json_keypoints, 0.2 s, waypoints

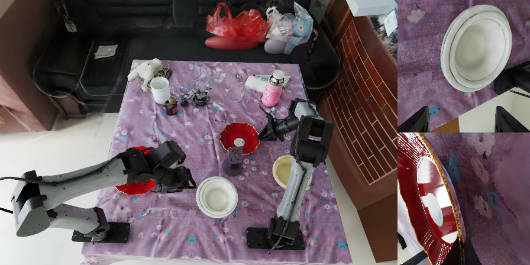R 411 -293 39, -4 73 -68, -3 -68 -73, 2. L 129 7 161, 0 -56 -83, 1 -83 56, 55. Camera -155 -43 948, 54 2 -84, 4 -100 0
{"right": {"points": [416.4, -380.7, 120.6, 411.7, -285.8, 46.6, 411.1, -300.7, 30.7]}, "left": {"points": [129.4, 73.8, 260.7, 129.6, -24.2, 181.9, 129.1, 38.5, 140.0]}}

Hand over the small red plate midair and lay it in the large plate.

{"right": {"points": [427.3, -388.1, 145.1, 426.1, -288.8, 76.8, 426.0, -301.5, 61.3]}, "left": {"points": [129.5, 73.7, 260.7, 129.6, -24.6, 181.9, 129.0, 38.9, 139.7]}}
